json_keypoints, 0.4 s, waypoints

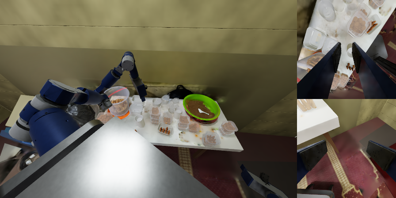R 569 -379 24, 72 3 -69, 3 -100 -2, 86. L 472 384 259, 13 -13 -98, -47 -88 5, 22. Base. Head 39 45. Camera 103 37 768, 55 44 -71, 62 -79 -1
{"right": {"points": [482.3, -382.3, 107.0, 567.8, -325.7, 25.2, 570.7, -431.6, 23.6]}, "left": {"points": [456.6, 399.4, 376.6, 462.5, 365.6, 259.7, 482.4, 402.9, 257.6]}, "base": [0.0, 0.0, 0.000], "head": [0.672, 0.783]}

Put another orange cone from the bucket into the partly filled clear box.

{"right": {"points": [482.4, -382.3, 107.1, 567.8, -325.6, 25.2, 570.8, -431.5, 23.6]}, "left": {"points": [435.1, 519.8, 373.6, 437.7, 476.4, 259.7, 467.2, 508.2, 256.6]}, "base": [0.0, 0.0, 0.001], "head": [0.670, 0.782]}
